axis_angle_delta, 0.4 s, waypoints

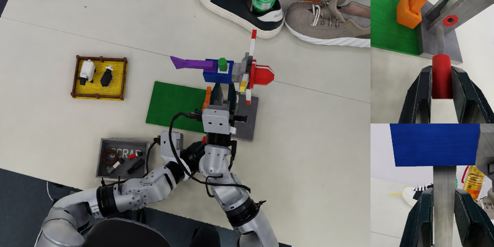R 406 -54 206, 97 14 20, 10 -98 20, 18. L 306 -45 49, 81 -44 -39, -7 -73 68, 18. Camera 79 -60 947, 28 8 -96, 27 -96 0

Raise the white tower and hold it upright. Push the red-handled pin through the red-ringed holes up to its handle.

right position: 0.0 -1.3 0.4; rotation: 0.99 0.11 0.04 9.1; gripper: 0.5
left position: 0.3 -3.0 0.4; rotation: -0.88 0.13 0.46 15.6; gripper: 0.3
